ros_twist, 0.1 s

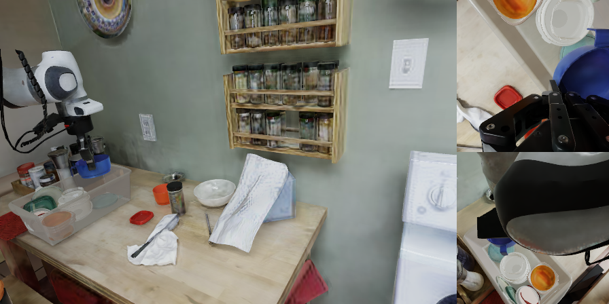R 424 244 180, 2 0 -100, 61 79 2, 4. Camera -62 -609 514, 78 52 -35, 53 -85 -9

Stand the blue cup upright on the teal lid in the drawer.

twist: {linear: {x: 0.019, y: 0.039, z: -0.001}, angular: {x: 0.02, y: 0.01, z: -0.11}}
gripper: {position: 0.000}
